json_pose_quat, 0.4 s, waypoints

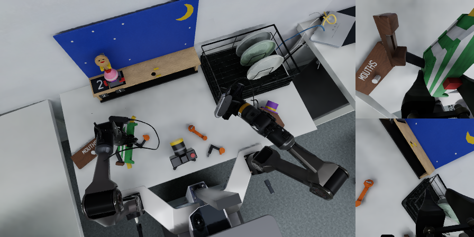R 287 -194 269, 79 20 -58, 58 -53 61, 33. L 262 245 105, -3 -6 -100, -44 -90 6, 58. Camera 23 72 1080, 26 -8 -96, -32 -95 0
{"right": {"position": [0.287, -0.194, 0.269], "rotation": [0.137, 0.759, 0.462, 0.437], "gripper": 0.033}, "left": {"position": [0.262, 0.245, 0.105], "rotation": [0.031, 0.974, -0.224, -0.009], "gripper": 0.058}}

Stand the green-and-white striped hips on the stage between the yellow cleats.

{"right": {"position": [0.317, -0.148, 0.274], "rotation": [0.188, 0.649, 0.636, 0.372], "gripper": 0.034}, "left": {"position": [0.323, 0.147, 0.133], "rotation": [0.175, 0.983, -0.031, 0.035], "gripper": 0.017}}
